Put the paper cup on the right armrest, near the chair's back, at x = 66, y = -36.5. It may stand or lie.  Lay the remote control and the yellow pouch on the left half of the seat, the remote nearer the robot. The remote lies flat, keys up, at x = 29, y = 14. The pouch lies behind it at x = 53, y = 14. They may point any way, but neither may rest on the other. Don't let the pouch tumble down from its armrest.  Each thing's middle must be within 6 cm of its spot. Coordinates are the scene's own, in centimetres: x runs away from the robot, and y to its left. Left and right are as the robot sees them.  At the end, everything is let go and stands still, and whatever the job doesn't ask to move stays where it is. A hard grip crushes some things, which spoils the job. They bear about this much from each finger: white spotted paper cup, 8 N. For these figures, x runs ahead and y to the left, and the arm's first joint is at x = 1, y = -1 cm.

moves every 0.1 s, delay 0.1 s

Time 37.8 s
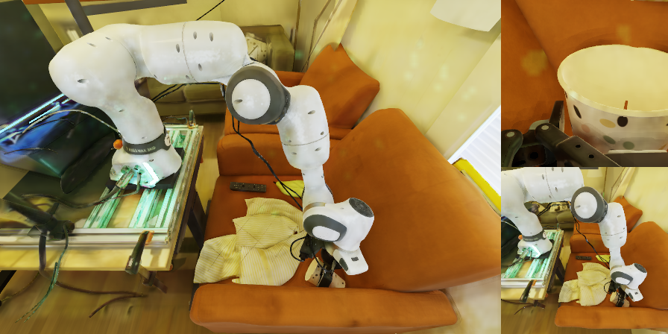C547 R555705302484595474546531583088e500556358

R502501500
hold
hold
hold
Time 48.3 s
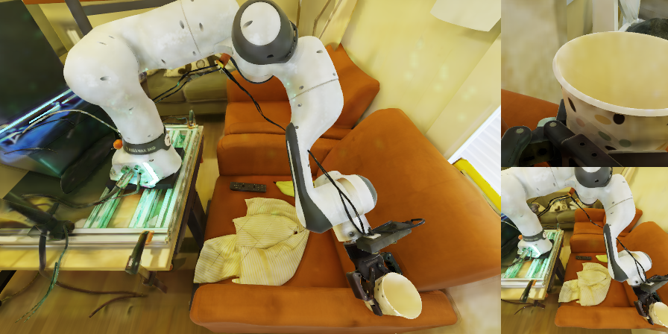C547 R581652272535540415410488458079e502540374

R504505496
R502505498
R501503499
hold
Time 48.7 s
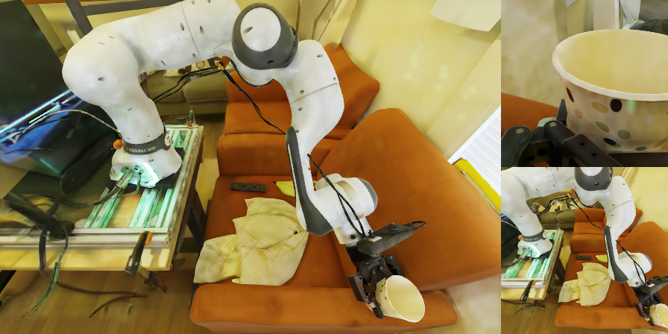C547 R581653271535539415410489458079e502541372

hold
hold
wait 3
R499499501500500500508
R499499501500500500508
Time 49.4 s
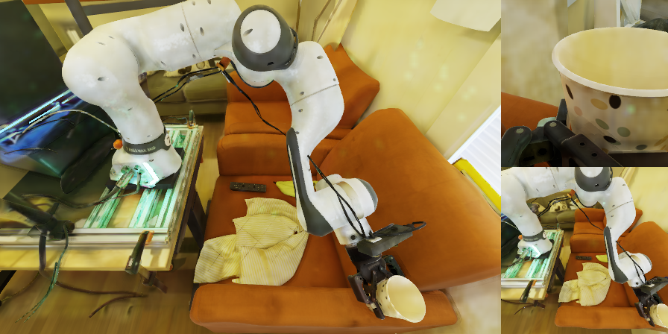C547 R582654271535539415410489458080e502542372

R499499501500500500506
hold
R495499510
R491498518
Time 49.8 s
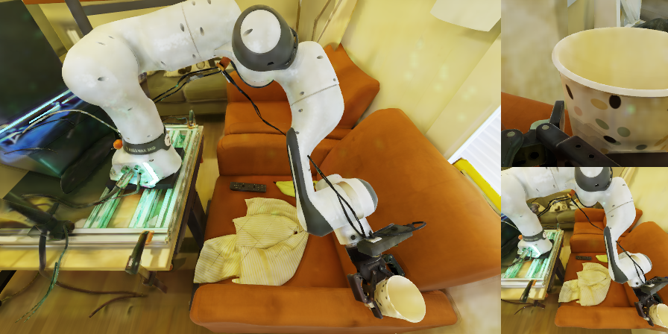C547 R582654271535539415410489458087e502542372

R487497526
R484495531
R482491532
R480488531
